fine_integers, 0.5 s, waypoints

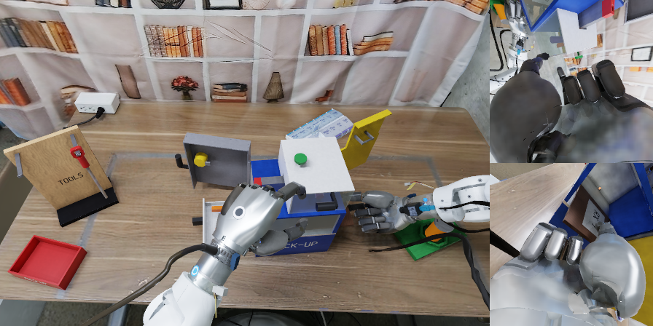R 514 -168 110, -2 100 -9, -1 9 100, 32, tips -56 -136 238, -53 -176 237, -21 -135 138, -1 -137 134, 13 -143 127. L 398 -35 294, 47 -68 -57, 80 6 59, 33, tips -65 144 218, -65 187 218, -33 154 123, -15 157 118, 1 164 112. Camera 107 65 789, 63 0 -78, 0 -100 0
51436,-16791,11001,248,-23076,-21179,3173,-5620,-13580,23781,-5279,-17625,23743,-2078,-13508,13809,-56,-13671,13355,1333,-14269,12715,39849,-3479,29373,16789,13810,-953,3324,-6531,14380,21839,-6461,18699,21836,-3275,15414,12347,-1460,15715,11759,98,16398,11247

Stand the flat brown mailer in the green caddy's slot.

51441,-16804,11004,234,-23075,-21186,3332,-5613,-13609,23775,-5249,-17556,23723,-2077,-13506,13812,-56,-13672,13354,1333,-14270,12715,39384,-5561,29888,16525,13435,-964,3548,-6527,14393,21835,-6452,18680,21831,-3275,15414,12347,-1460,15715,11759,97,16398,11247
